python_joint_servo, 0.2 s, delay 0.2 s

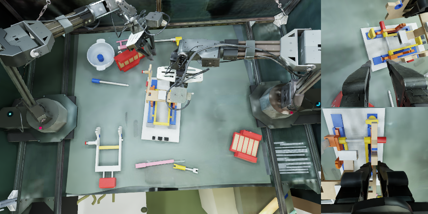R joints -13 14 -1 10 77 -95, 58 -53 140, -17 3 -99, -15 -99 0, 6. L joints 42 21 -3 -45 73 68, 192 33 152, -48 -50 -72, -87 33 35, 25. Camera -204 20 861, 26 -1 -97, -6 -100 -1
right.servo_j([-0.228, 0.243, -0.015, 0.169, 1.342, -1.663])
right.gripper.move(0.006)
left.servo_j([0.729, 0.366, -0.052, -0.792, 1.278, 1.189])
left.gripper.move(0.025)

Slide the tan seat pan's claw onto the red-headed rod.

right.servo_j([-0.224, 0.256, 0.038, 0.176, 1.281, -1.679])
right.gripper.move(0.000)
left.servo_j([0.734, 0.349, -0.061, -0.802, 1.284, 1.195])
left.gripper.move(0.026)
